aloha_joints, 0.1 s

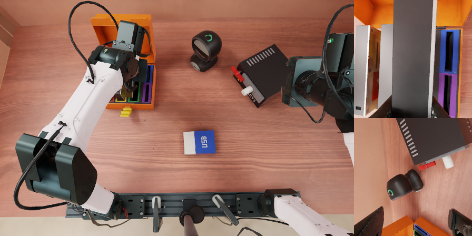R joints 2 71 82 -62 1 91, 317 -244 310, 63 1 -78, -78 -1 -63, 58. L joints -15 103 86 -49 -17 -6, 423 187 176, 45 16 -88, -4 -98 -20, 26. Camera 58 28 787, 31 1 -95, -1 -100 -2
[-0.270, 1.791, 1.502, -0.862, -0.290, -0.112, 0.29, 0.043, 1.238, 1.428, -1.074, 0.009, 1.582, 0.63]

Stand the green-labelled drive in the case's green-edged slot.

[-0.271, 1.756, 1.413, -0.778, -0.252, -0.101, 0.00, 0.043, 1.238, 1.428, -1.075, 0.009, 1.582, 0.63]
